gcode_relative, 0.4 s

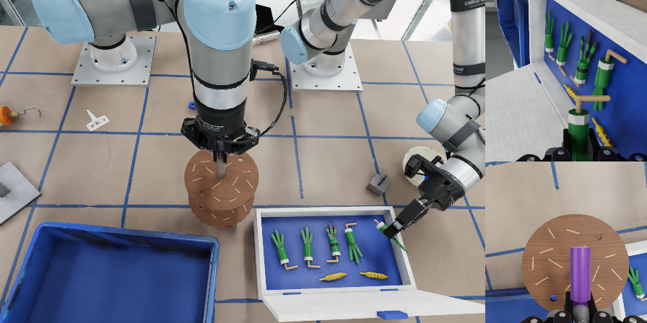R 570 6 303, 0 1 -100, 18 98 0, 15. L 667 393 128, 52 -73 -44, -12 44 -89, 18. Camera 878 10 813, -50 6 -86, 2 100 6

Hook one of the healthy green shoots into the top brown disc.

T1 G91 G1 X0.0 Y0.0 Z0.0 A0.0 B0.0 C0.0 S0.0
T2 G91 G1 X-0.5 Y-0.7 Z2.8 A-5.1 B-2.0 C2.4 S0.0
